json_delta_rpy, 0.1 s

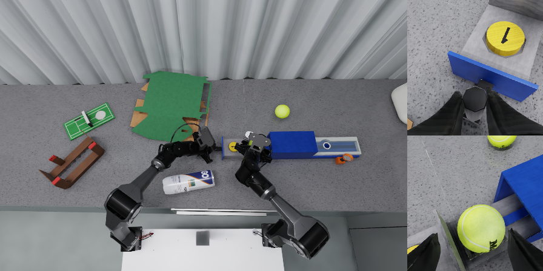R 328 -224 135, 63 -31 -71, -43 -90 1, 60. L 357 -59 64, 31 -67 -67, -91 -41 0, 20. Camera -1 -4 1056, 38 -1 -92, -3 -100 0

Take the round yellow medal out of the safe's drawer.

{"right": {"position": {"x": -1.3, "y": 11.8, "z": -5.8}, "rotation": {"roll": 0.3, "pitch": 0.0, "yaw": 1.2}}, "left": {"grip": 0.00}}
